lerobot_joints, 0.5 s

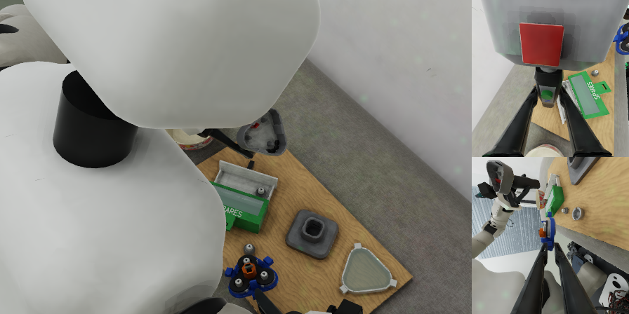R joints 6 -36 25 -9 93 15 40, 141 -76 97, 21 92 -33, 0 -34 -94, 7. L joints -49 48 -71 12 -29 -20 -6, 284 124 112, 39 -72 -58, -92 -32 -23, 31. Camera -46 -261 819, 34 44 -83, 79 -61 0
{"right_j1.pos": 5.6, "right_j2.pos": -36.2, "right_j3.pos": 25.1, "right_j4.pos": -8.6, "right_j5.pos": 92.9, "right_j6.pos": 15.1, "right_j7.pos": 40.3, "right_grip.pos": 16, "left_j1.pos": -49.4, "left_j2.pos": 48.4, "left_j3.pos": -71.0, "left_j4.pos": 11.6, "left_j5.pos": -28.7, "left_j6.pos": -20.0, "left_j7.pos": -6.1, "left_grip.pos": 68}

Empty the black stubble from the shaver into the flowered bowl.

{"right_j1.pos": 5.6, "right_j2.pos": -36.2, "right_j3.pos": 25.1, "right_j4.pos": -8.6, "right_j5.pos": 92.9, "right_j6.pos": 15.1, "right_j7.pos": 40.3, "right_grip.pos": 0, "left_j1.pos": -50.0, "left_j2.pos": 53.7, "left_j3.pos": -71.4, "left_j4.pos": 11.3, "left_j5.pos": -27.3, "left_j6.pos": -23.4, "left_j7.pos": -7.7, "left_grip.pos": 0}
